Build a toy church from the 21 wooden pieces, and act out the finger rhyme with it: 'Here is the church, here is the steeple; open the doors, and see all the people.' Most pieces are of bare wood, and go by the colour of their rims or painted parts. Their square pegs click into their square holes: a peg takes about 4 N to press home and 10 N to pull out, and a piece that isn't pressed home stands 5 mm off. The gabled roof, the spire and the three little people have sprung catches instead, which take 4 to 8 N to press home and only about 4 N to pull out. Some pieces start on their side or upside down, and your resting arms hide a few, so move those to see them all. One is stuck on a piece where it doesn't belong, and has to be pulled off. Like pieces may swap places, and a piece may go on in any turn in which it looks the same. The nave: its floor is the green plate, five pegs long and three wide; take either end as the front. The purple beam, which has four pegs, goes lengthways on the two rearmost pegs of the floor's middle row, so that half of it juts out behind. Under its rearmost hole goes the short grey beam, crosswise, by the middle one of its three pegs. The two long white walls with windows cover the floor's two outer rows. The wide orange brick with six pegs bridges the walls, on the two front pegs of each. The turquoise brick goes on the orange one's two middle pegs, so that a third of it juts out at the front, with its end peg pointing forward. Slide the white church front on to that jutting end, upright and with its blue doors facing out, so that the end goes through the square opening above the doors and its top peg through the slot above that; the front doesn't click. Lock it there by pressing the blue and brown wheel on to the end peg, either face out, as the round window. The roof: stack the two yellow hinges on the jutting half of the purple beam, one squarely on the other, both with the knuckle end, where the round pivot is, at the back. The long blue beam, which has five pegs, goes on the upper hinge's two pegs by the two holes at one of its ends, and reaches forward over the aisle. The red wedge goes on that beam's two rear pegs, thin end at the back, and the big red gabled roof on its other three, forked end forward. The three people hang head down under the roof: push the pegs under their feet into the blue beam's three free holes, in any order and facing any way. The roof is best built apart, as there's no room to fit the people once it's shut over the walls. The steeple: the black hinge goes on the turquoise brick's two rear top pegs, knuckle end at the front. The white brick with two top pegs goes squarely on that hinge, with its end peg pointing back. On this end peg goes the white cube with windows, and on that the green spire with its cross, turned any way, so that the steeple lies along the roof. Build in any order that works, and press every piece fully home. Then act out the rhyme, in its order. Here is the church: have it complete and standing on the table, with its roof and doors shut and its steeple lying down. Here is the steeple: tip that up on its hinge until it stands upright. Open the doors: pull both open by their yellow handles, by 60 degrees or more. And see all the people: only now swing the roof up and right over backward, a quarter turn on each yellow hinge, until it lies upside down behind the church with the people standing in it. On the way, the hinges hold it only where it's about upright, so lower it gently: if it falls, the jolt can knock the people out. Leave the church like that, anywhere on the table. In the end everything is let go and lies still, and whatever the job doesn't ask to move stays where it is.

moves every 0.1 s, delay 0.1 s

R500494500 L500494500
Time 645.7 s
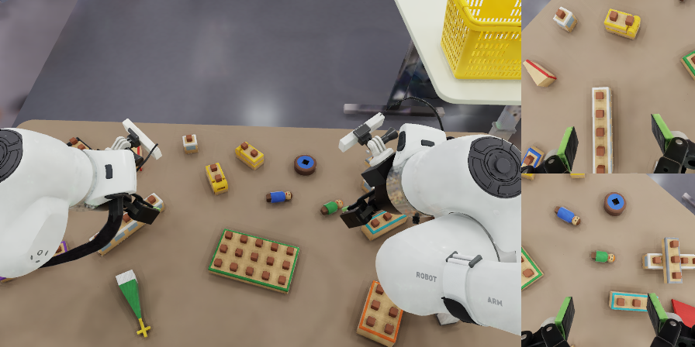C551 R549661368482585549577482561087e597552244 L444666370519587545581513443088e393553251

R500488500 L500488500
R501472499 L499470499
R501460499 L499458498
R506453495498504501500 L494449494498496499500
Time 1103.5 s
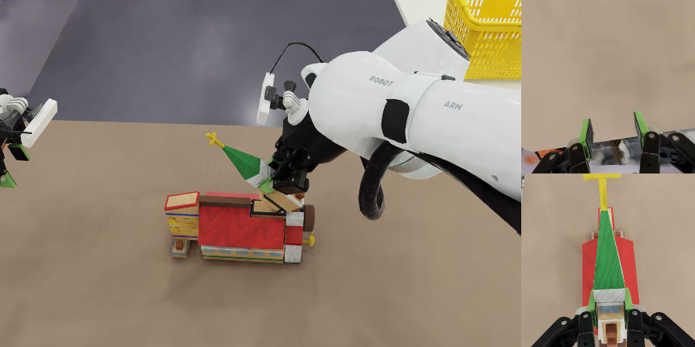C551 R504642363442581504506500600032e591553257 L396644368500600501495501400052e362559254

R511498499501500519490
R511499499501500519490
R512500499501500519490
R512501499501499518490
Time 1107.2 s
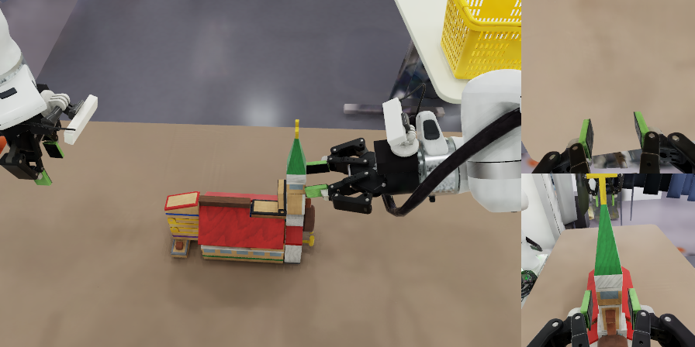C551 R522639362404526506507502600046e597553260 L414641367500600502495502400052e367557257

R509493499487504498500 L525498499
R504493499484505497500 L525499499
R502494499483505496500 L524499499
R502493499483505496500 L523499500
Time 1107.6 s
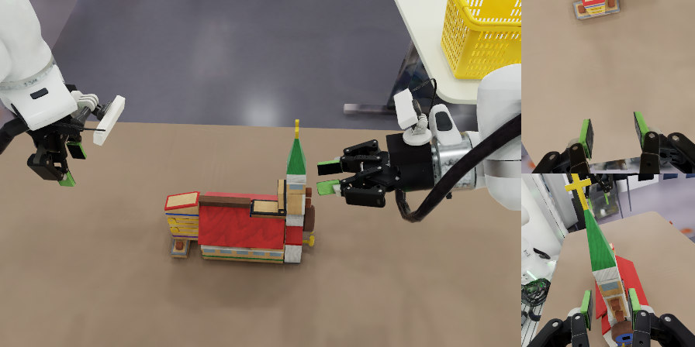C551 R526637361405531506513522597046e598552257 L424641367500600501495501400052e371556259

R502493501483506496500 L523499500
R502493500483507496500 L523500500
R502493500483507496500 L522499499499500500500
R502494500483507496500 L521499500
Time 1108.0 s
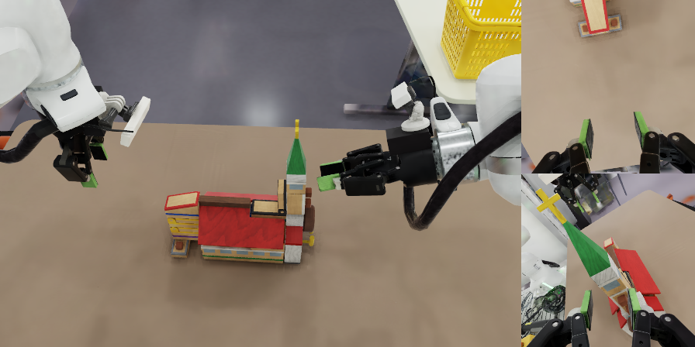C551 R526636361407537506523545586046e598552254 L433641366500600501495501400052e375555262

R503495500483507496500 L521499500
R502494501483508496500 L521499499
R502494500483508496500 L520499499
R502495500484508496500 L519499499
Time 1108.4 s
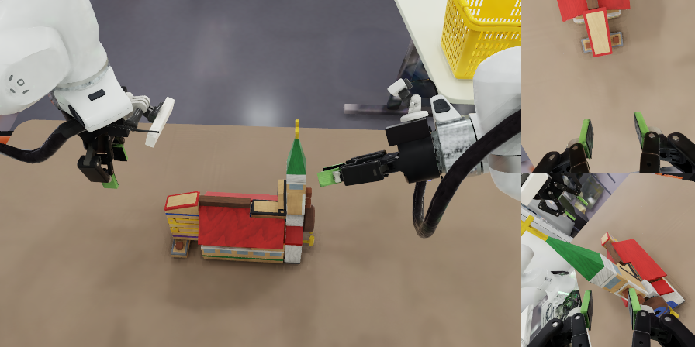C551 R527635360410542506533562571046e598552251 L441641366500600500495500400052e380555264

R502496500484508496500 L519500499
R502497500484509496500 L519500499
R502497500484509496500 L518501500
R503496500484509496500 L517501500
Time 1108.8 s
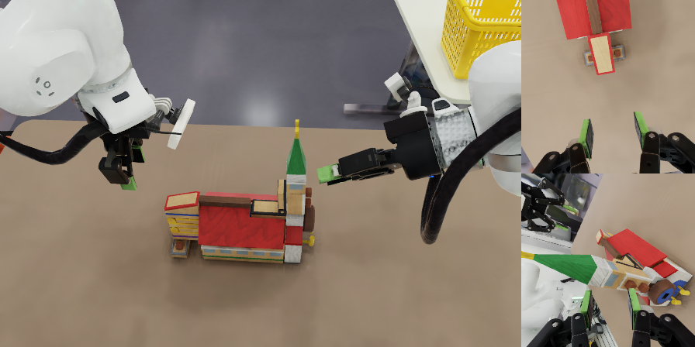C551 R528635360413548505544575549046e598552249 L449641365500600500495500400052e384554265

R503496500484510496500 L516502500
R503496500484510496500 L516503499
R502497500484510495500 L515504499
R502497500484510495500 L515504499
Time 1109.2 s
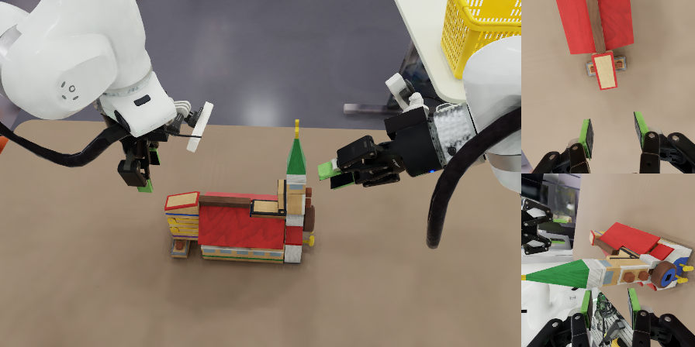C551 R529635360416555505555582519046e598552247 L456643365500600500495500400052e389554267

R502497501485511496500 L514504500
R502497500485511496500 L514503500
R503498500485511496500 L513504500
R503496500486511496500 L513504500
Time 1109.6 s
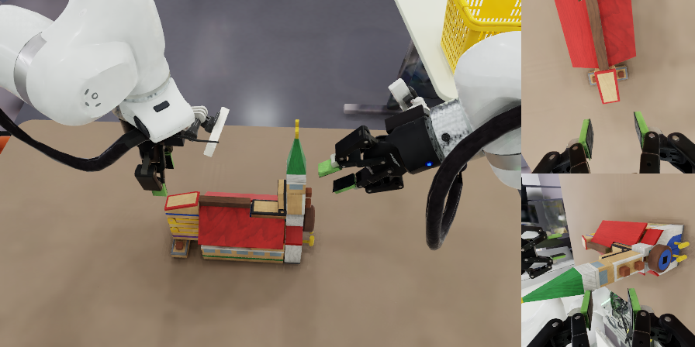C551 R529635360420560504560580491046e597552246 L461645365500600500495500400052e394554268

R502496500486512496500 L512504499
R502497499486512495500 L512503499
R502498499486512495500 L510503499
R503497500486513496500 L508504500
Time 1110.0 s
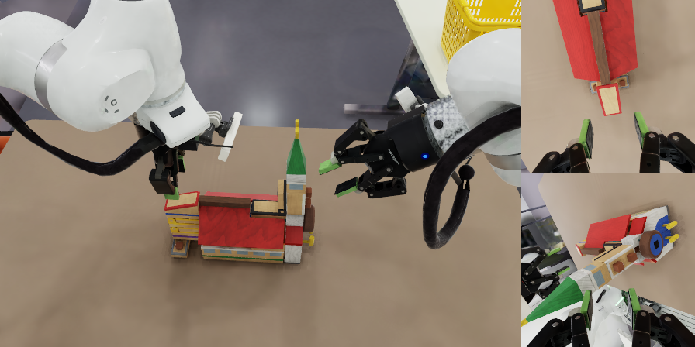C551 R530636359425566504560571465046e597552245 L466647365500600500495500400052e397555269

R503497500486513496500 L507504500
R502497500487513496500 L506504500
R502497500487513496500 L505503499
R503498500487513496500 L505504499
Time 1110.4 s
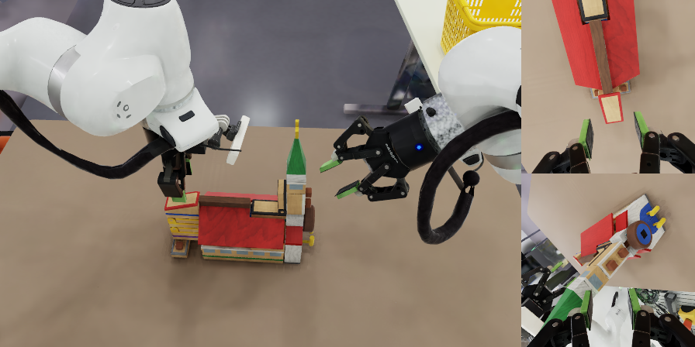C551 R531636359428570504556560443046e596552244 L468648365500600500495500400052e400555270

R503505500487513495500 L504503499
R502511500488513496500 L503503500
R501520501488513496500 L502502499
R503526501489514496500 L501501499
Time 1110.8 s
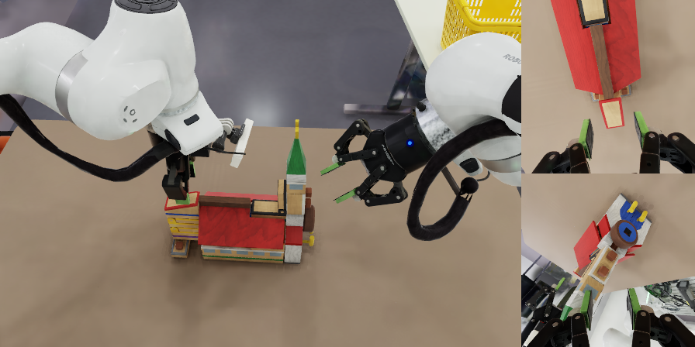C551 R531638358433574503546544423046e595552244 L470650365500600500495500400052e401555270

R502528501489513496500 L501501499
R502527500490513496500 L501501500
R502527501489514496500 L501501499
R502527501490514496500 L501501499
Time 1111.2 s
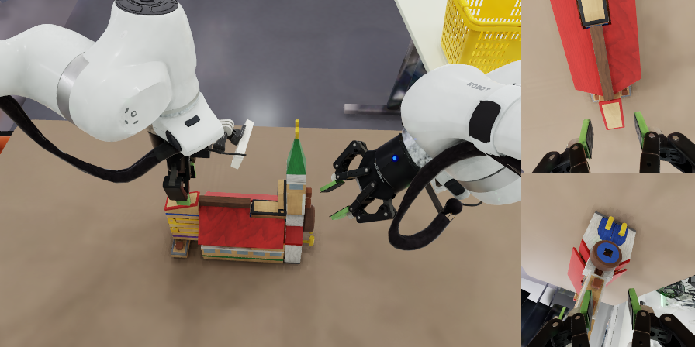C551 R532652358438579503529526408046e594552249 L470651365500600500495500400052e401555270

R501528501490514496500 L501501499
R502527501490514496500
R502525501491513496500
R501521501493511497500
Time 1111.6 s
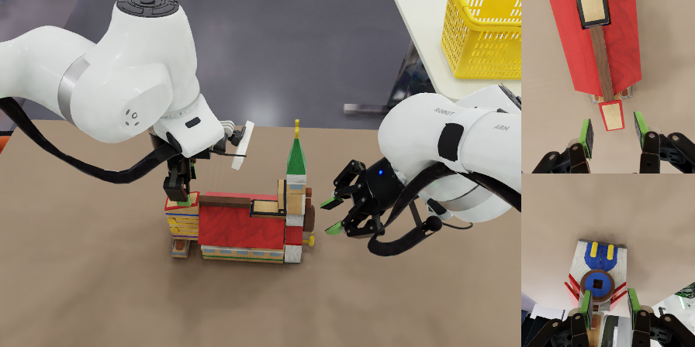C551 R533663358443582502513512402046e593552254 L470651365500600500495500400052e402555270

R501516502495509497500 L501500499
R499512502496507498500
R498509502497505499500
R498508501498503500500
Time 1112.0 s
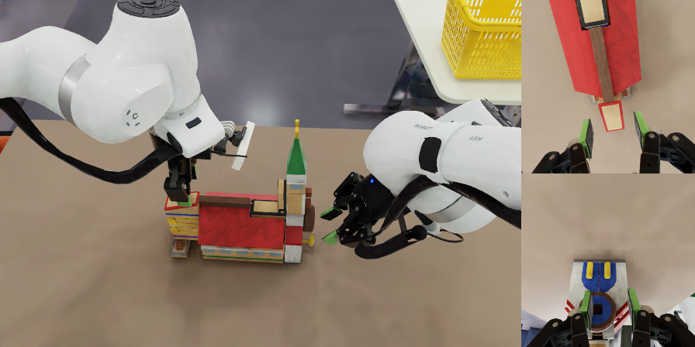C551 R533671357446584502499502400046e592553258 L470651364500600500495500400052e402555270

R498506502499503500500
R498505502499503500500
R498503502
R498503502 L500500500
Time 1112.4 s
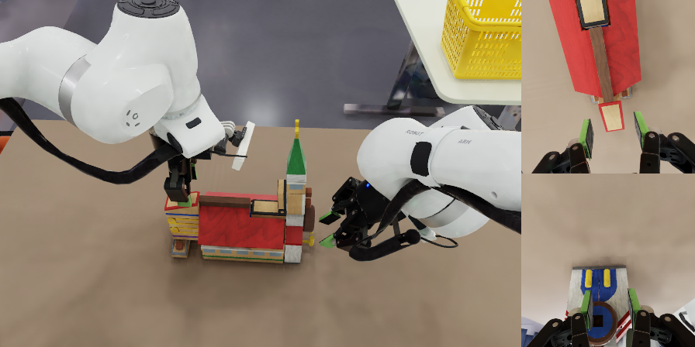C551 R533675357447585502496500400046e591553261 L470651364500600500495500400052e402555270

R497503502500502500500
R496503502
R497501501
R499498502
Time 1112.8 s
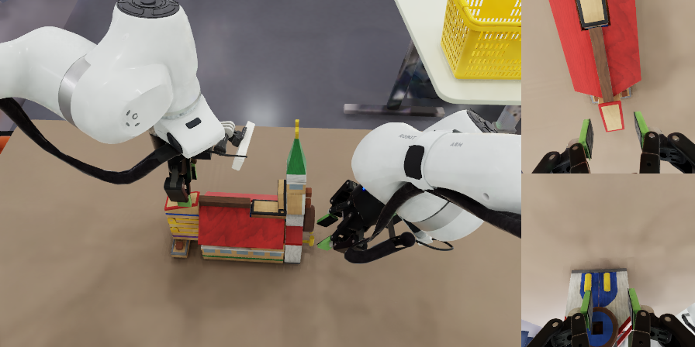C551 R532677357448585502495500400046e591554262 L470651364500600500495500400052e402555270

R500497502
R500497502
R500498502
R500498501
hold
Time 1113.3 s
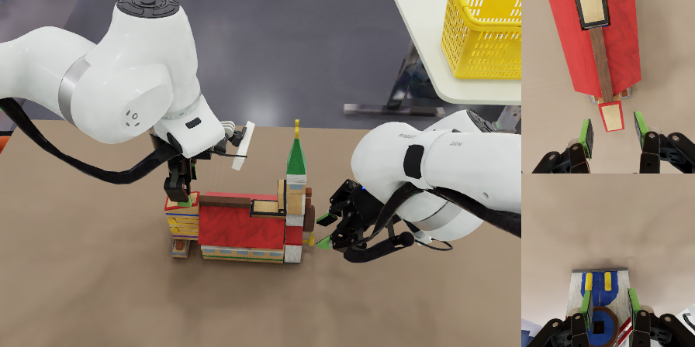C551 R532676358447585503494500400046e591554262 L470651364500600500495500400052e402555270

hold
hold
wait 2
R500505501500500499475 L499508501
R500509502500500499475 L499515502
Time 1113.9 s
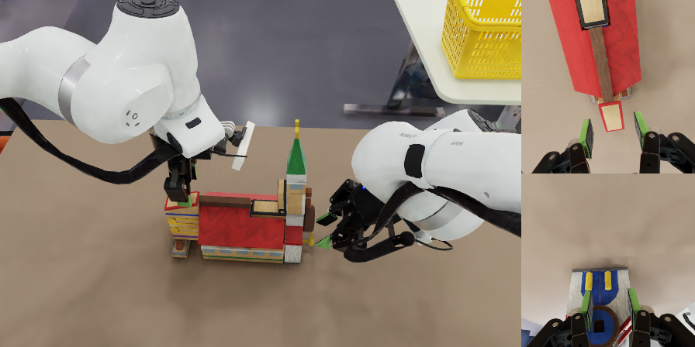C551 R532676358447585503494500400045e591554263 L470651364500600500495500400052e402555270

R496516503500500498476 L500524502
R493517503501500499486 L501524501
R493511502 L501516501
R496506501 L500513501
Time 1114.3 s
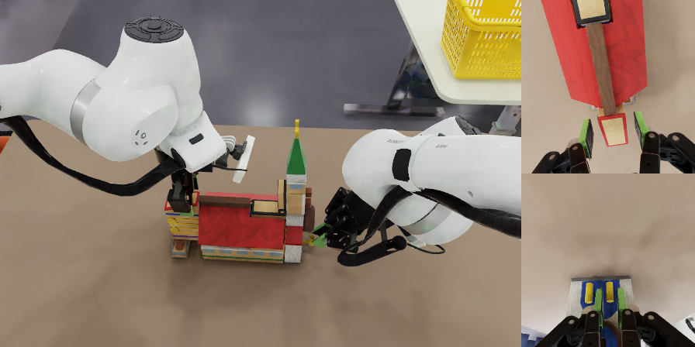C551 R530681359449586503494500400019e590555266 L470660365500600500495500400052e405556271

R498503501 L500511501
R497505501 L500514501
R497505501 L500512501
R497504501 L500507501
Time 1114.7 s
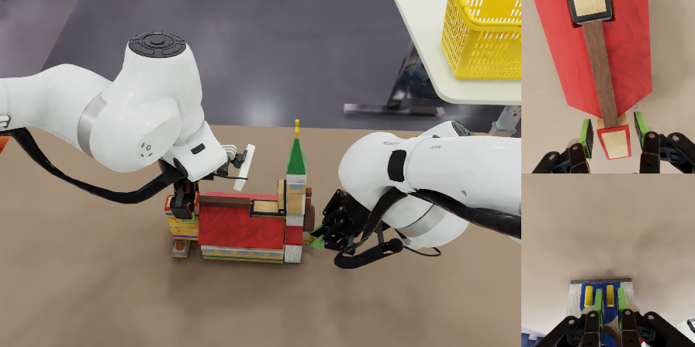C551 R530683359448586503494500400019e590555268 L470665365500600500495500400052e407556272

R499501500 L499506500
R499501500 L500507501
L500509501
L500509501
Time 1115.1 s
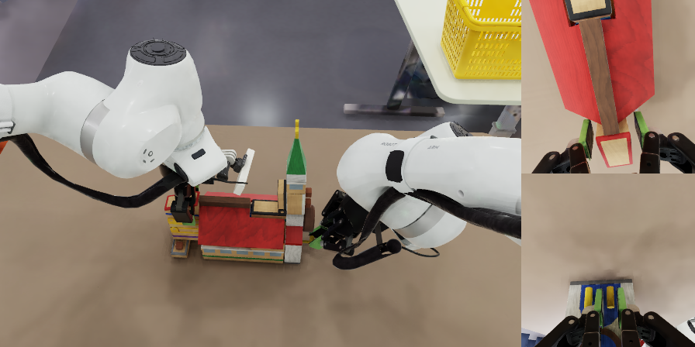C551 R529683359448586503494500400019e589555268 L470667365500600500495500400052e408557272

L500504501
hold
hold
hold
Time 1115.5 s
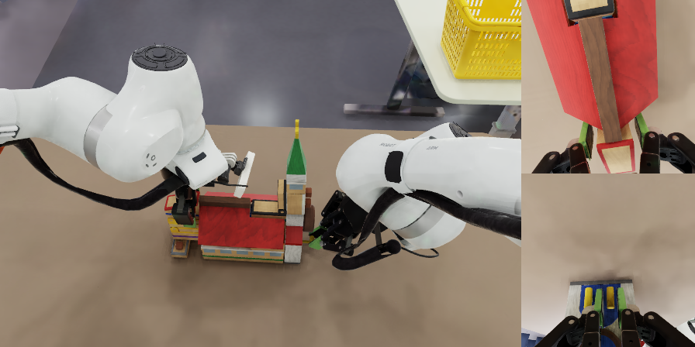C551 R529684359448586503494500400019e589555268 L470669365500600501495501400052e409557272

hold
R500500500500500499492 L500500500500500500460
R500500500500500499492 L500500499500500500460
R500500500500500500493 L500500499500500500460
L500500500500500500461
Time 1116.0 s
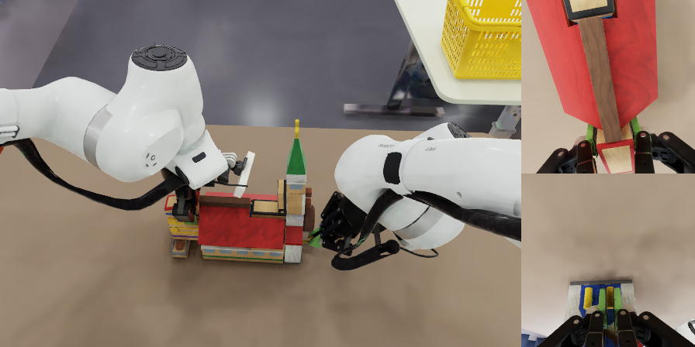C551 R529684359449586504494501400011e589555268 L470669365500600500495500400036e409557272

L500500501501499500468
L500500501501500500468
L500500501501500500468
R501500500499501500500
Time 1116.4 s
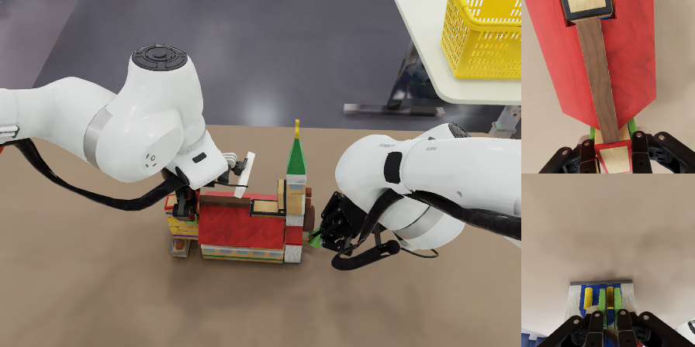C551 R529684359449586504494501400011e589555268 L470669365500600500495500400032e409557272

R501500498499503500500
R502499497500504500500
R502499495501506500500
R501499493501507500500
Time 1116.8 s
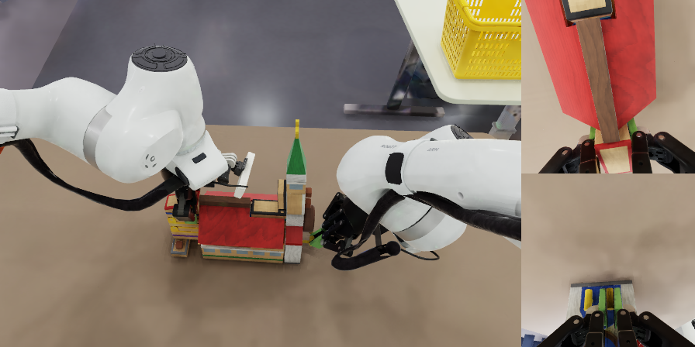C551 R530684358449586505490500401011e589555268 L470669365500600501495501400032e409557272

R500500492500508499500
R500500493500508500500
R499499493501508500500
R499500492501508500500
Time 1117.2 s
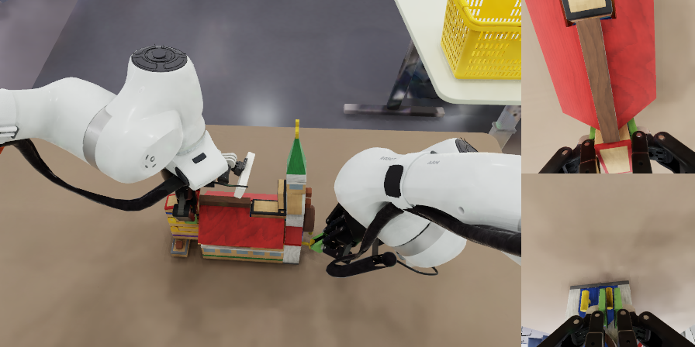C551 R530684356450586511479500402011e589554264 L470669365500600501495501400032e409557272

R498500492500508500500
R497500492500508500500
R497499494501508500500
R497499493501508500500
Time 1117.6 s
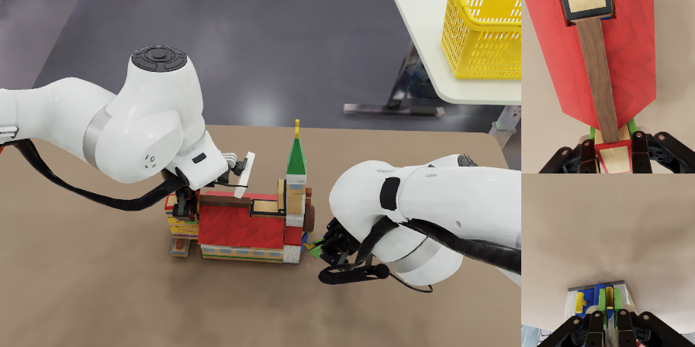C551 R530684353451586516468500405011e588554260 L470669365500600501495501400032e409557272

R497499493500508500500
R497500494500508500500
R497500495500506499500
R496500496501505500500
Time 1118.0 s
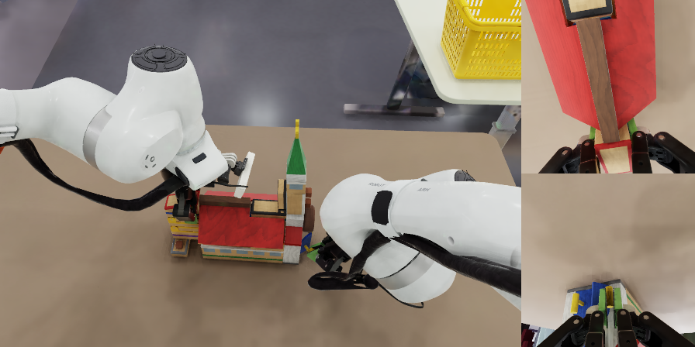C551 R528684351453586522459500409011e588553258 L470669365500600501495501400032e409557272

R498499498500504500500
R499500498
hold
hold
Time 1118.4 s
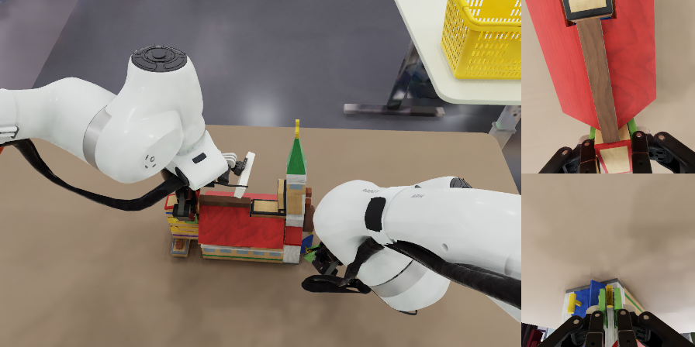C551 R527684350454586523455500411011e587553258 L470669365500600501495501400032e409557272

hold
hold
hold
R500499499500501500500
R499500499500503500500
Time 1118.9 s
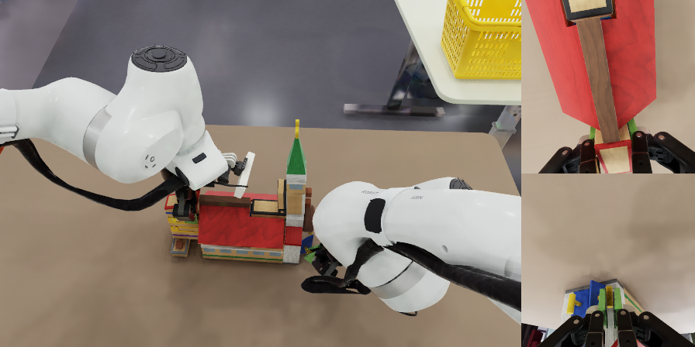C551 R527684350454586524455500411011e587553257 L470669365500600501495501400032e409557272

R498500498501503500500
R498500498501503500500
R498500498500503500500
hold
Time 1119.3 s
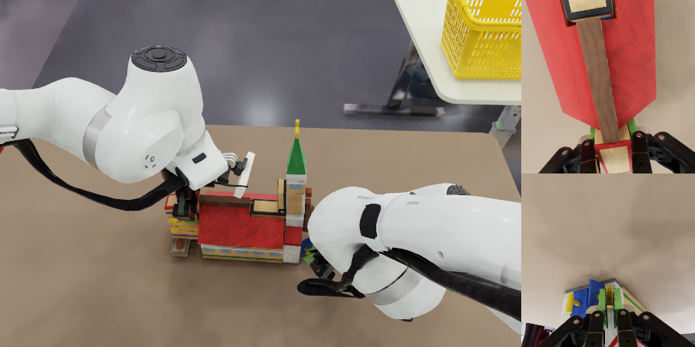C551 R527684350456586526451501413011e587553257 L470669365500600501495501400032e409557272

hold
hold
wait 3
R500500500500500500509
R500500500500500500509
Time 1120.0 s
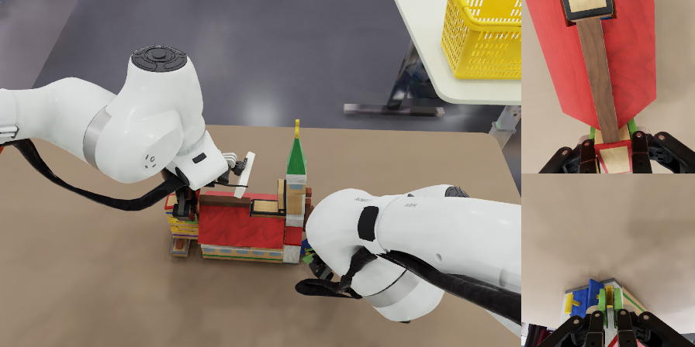C551 R527683349456586526450501413012e587553257 L470669365500600501495501400032e409557272

R500500500500500500507
hold
R502496499
R504492498
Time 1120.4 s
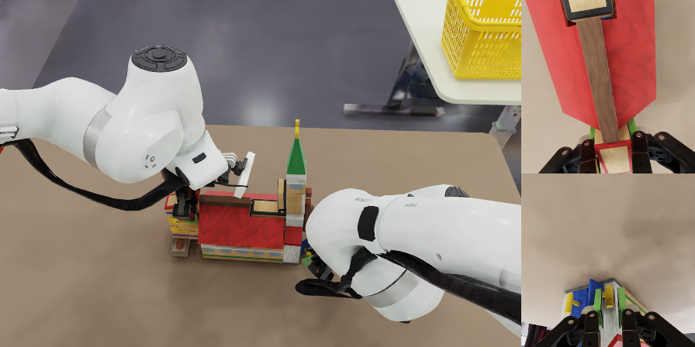C551 R527683349456586526450501413020e587553256 L470669365500600501495501400032e409557272

R508484496500499500500
R511480496500498500500
R512481503499493500500
R511486511499488500500
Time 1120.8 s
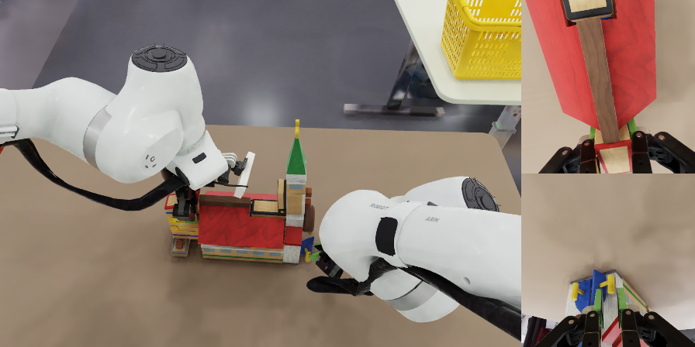C551 R530677348456586526452502412020e589552249 L470669365500600501495501400032e409557272

R510494523498484500500
R507498527499483501500
R502501518499489501500
R501501514500491501500
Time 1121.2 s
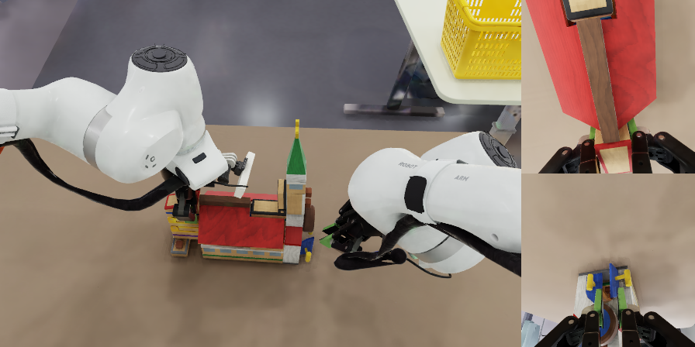C551 R534674356451586515471500404020e591552253 L470669365500600501495501400032e409557272

R500500511500490500500
R502499516499490501500
R503501514499493502500
R499502508500495502500
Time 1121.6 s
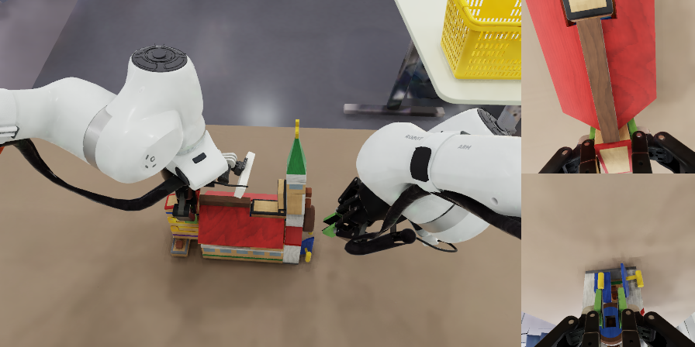C551 R535674361449586508484500401020e591553260 L470669365500600501495501400032e409557272

R496503505501495501500
R496504508500496501500
R498505509500496501500
R499502506500497501500
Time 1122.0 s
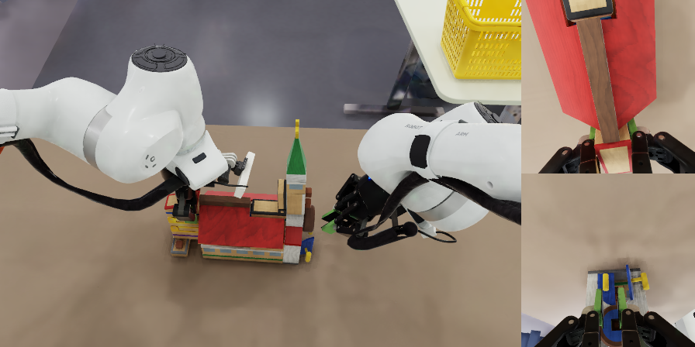C551 R535675363448585506489500401020e591554264 L470669365500600501495501400032e409557272

R497502502
R496504501
R496504501
R498502502
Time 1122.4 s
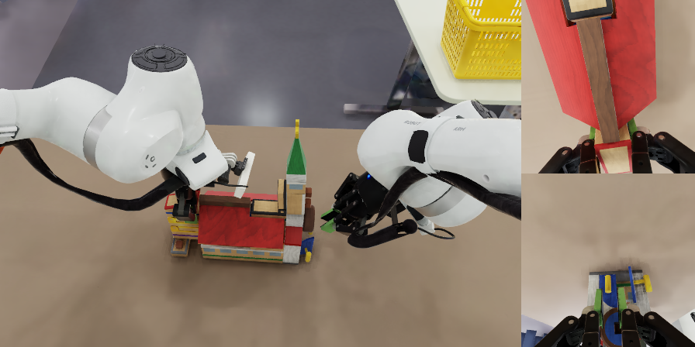C551 R535676364447585504492500400020e591554266 L470669365500600501495501400032e409557272

R498499502
R498499501
R498500501
R498500501
hold
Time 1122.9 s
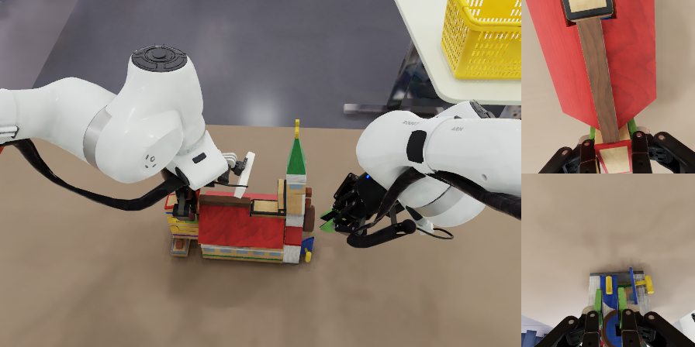C551 R534677364447585504492500400020e591555267 L470669365500600501495501400032e409557272

hold
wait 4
R497504501
R494509502
R492512502
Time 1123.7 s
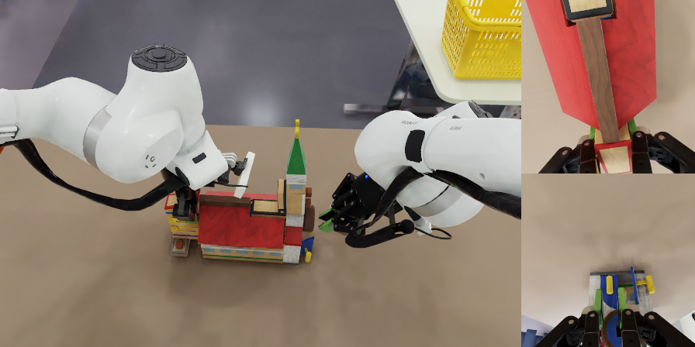C551 R533678365447585504492500400020e591555268 L470669365500600501495501400032e409557272

R493511501
R494507500
R495506500
R497505501
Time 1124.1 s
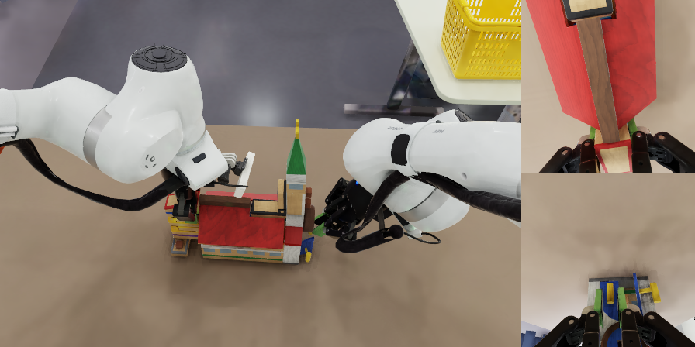C551 R531682365447585504492500400020e590556272 L470669365500600501495501400032e409557272

R497505501
R497505501
R496506500
R498504501
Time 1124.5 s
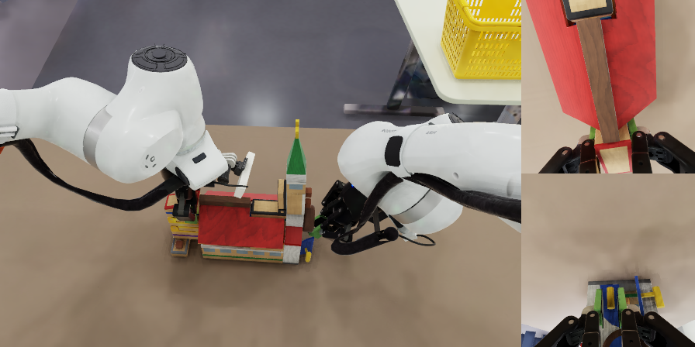C551 R529684365447585504492500400020e589557274 L470669365500600501495501400032e409557272

hold
hold
hold
hold
